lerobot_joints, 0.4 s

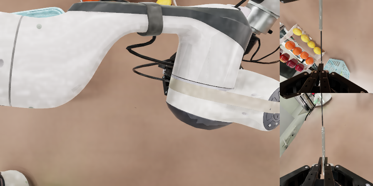R joints 19 26 12 -112 45 111 -100, 362 -108 137, -59 49 -64, 81 38 -46, 8. L joints -52 31 -28 -92 54 84 9, 343 35 251, 56 52 -65, -83 33 -45, 2. Camera 7 -2 851, 39 14 -91, 8 -99 -12
{"right_j1.pos": 19.1, "right_j2.pos": 26.5, "right_j3.pos": 11.7, "right_j4.pos": -112.2, "right_j5.pos": 45.3, "right_j6.pos": 110.5, "right_j7.pos": -100.3, "right_grip.pos": 9, "left_j1.pos": -51.6, "left_j2.pos": 31.1, "left_j3.pos": -28.4, "left_j4.pos": -91.9, "left_j5.pos": 54.1, "left_j6.pos": 84.3, "left_j7.pos": 8.7, "left_grip.pos": 2}

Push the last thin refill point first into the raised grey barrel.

{"right_j1.pos": 19.2, "right_j2.pos": 26.6, "right_j3.pos": 11.7, "right_j4.pos": -111.8, "right_j5.pos": 45.3, "right_j6.pos": 110.4, "right_j7.pos": -100.3, "right_grip.pos": 0, "left_j1.pos": -51.4, "left_j2.pos": 31.0, "left_j3.pos": -28.5, "left_j4.pos": -91.9, "left_j5.pos": 54.1, "left_j6.pos": 83.9, "left_j7.pos": 8.8, "left_grip.pos": 1}
